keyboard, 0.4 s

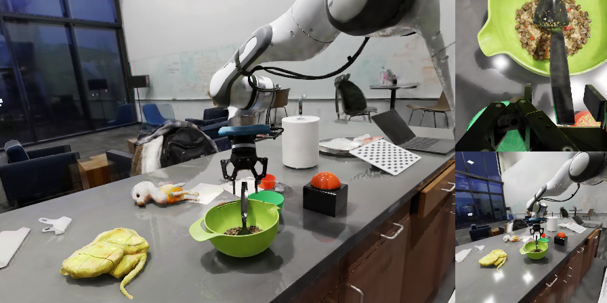R 28 324 738, -4 88 -47, -100 0 7, 60. Camera 428, -2 26 96, 100 7 0

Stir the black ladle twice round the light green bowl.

> x53
